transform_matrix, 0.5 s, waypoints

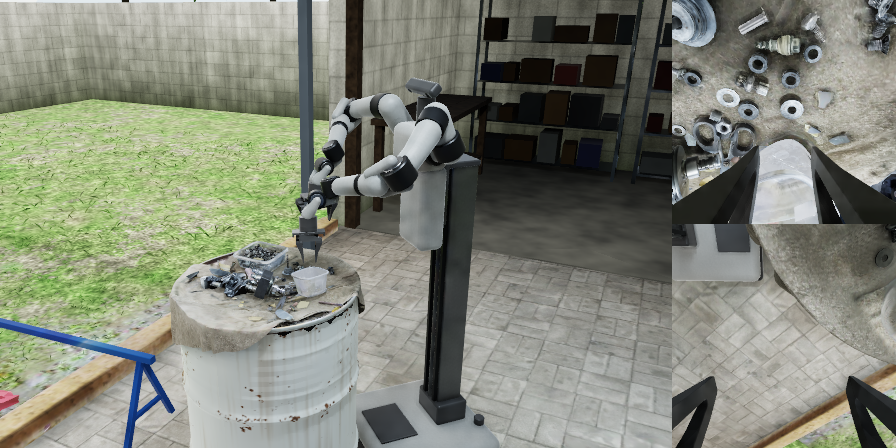R 308 -170 124, 0 1 -100, 100 3 0, 89. L 407 68 82, 3 18 -98, -96 27 2, 35. Camera 896 1711 823, -31 -89 -34, -94 33 0
right matrix: -0.028 1.000 0.003 0.308 1.000 0.028 0.011 -0.170 0.011 0.003 -1.000 0.124; gripper: 0.089
left matrix: -0.266 -0.963 0.032 0.407 -0.947 0.268 0.179 0.068 -0.181 0.018 -0.983 0.082; gripper: 0.035

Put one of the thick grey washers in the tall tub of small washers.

left matrix: -0.185 -0.982 0.046 0.400 -0.952 0.191 0.238 0.064 -0.243 0.000 -0.970 0.054; gripper: 0.036
